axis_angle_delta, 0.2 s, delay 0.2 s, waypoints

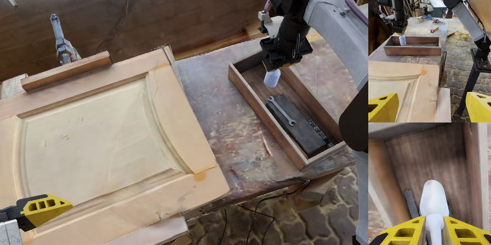R 477 -463 121, 13 -3 -99, -7 -100 2, 15. L 217 38 289, 16 -96 -24, -99 -16 0, 63. Camera 102 -116 703, 46 -11 -88, -33 -94 -6

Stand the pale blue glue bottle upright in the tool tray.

right position: 0.3 -0.5 -1.1; rotation: -0.51 0.36 -0.78 1.9; gripper: 0.0
left position: 0.0 0.0 0.0; rotation: 0.15 -0.80 0.58 0.4; gripper: 6.4
